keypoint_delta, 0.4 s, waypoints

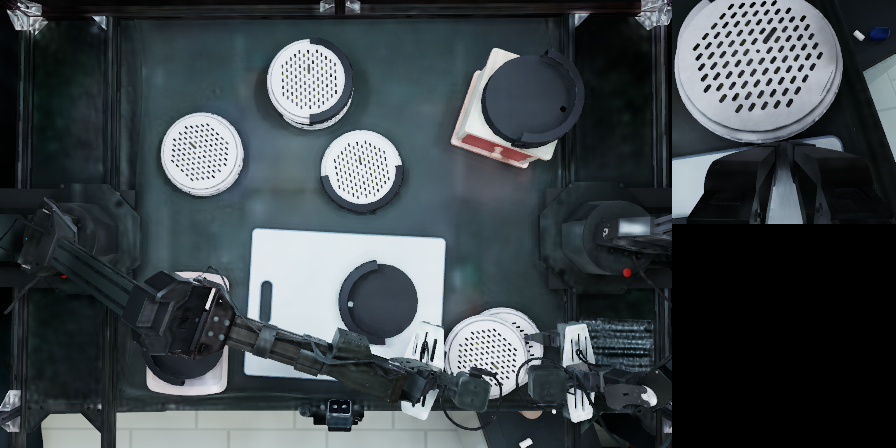R 341 832 -212, -38 92 -2, 4 -1 -100, 51. L 176 844 -222, 52 85 -11, -20 -1 -98, 3. Camera 867, -1 100 3, 100 1 0

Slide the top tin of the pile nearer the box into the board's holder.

R445457536495498497495499506 L469441545506498511503498502
